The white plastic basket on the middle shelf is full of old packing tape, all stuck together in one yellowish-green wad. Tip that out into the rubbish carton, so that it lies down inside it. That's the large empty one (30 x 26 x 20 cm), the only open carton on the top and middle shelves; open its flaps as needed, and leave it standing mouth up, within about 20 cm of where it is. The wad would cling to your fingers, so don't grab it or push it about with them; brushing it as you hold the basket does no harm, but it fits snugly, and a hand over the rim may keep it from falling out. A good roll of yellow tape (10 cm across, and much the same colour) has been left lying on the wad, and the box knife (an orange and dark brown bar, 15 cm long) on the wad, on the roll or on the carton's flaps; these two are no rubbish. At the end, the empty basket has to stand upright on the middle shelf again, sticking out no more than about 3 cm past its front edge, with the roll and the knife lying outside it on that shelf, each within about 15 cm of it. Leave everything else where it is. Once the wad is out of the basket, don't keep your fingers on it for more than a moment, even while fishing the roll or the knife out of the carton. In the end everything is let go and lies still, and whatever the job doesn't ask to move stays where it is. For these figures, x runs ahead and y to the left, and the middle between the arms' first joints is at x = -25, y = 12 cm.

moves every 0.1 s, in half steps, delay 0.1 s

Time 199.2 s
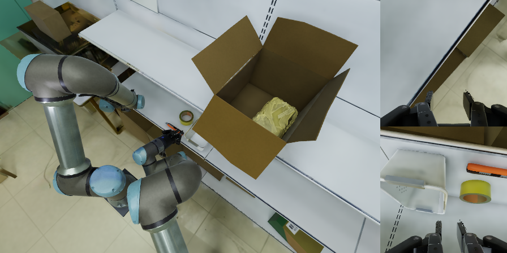C561 R487755385556545569419517556024 L400767434504599512502512401046

hold
hold
hold
hold
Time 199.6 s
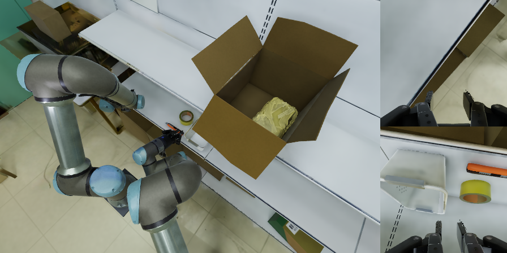C561 R487755385556545569419517556024 L400767434504599512502512401046

done
